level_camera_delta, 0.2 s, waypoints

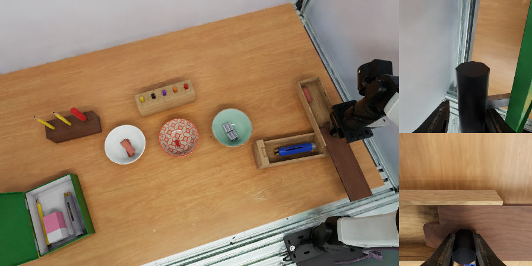R 385 683 226, 2 100 0, 26 0 -97, 18. L -504 581 -68, -33 93 -16, 85 37 37, 30. Camera 759, 0 95 31, 100 0 0

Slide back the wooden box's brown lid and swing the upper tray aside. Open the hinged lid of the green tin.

R500500500500500500486 L500500500500500500499
